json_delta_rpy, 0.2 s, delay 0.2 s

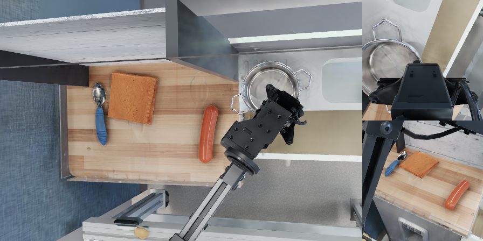R 327 -227 58, -2 1 -100, -95 -32 1, 6. Camera 344 -257 719, -4 30 -95, -3 -95 -30

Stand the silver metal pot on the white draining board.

{"arm": {"position": {"x": -2.5, "y": -0.1, "z": -5.5}, "rotation": {"roll": -0.1, "pitch": -0.1, "yaw": 0.0}, "grip": 0.00}}
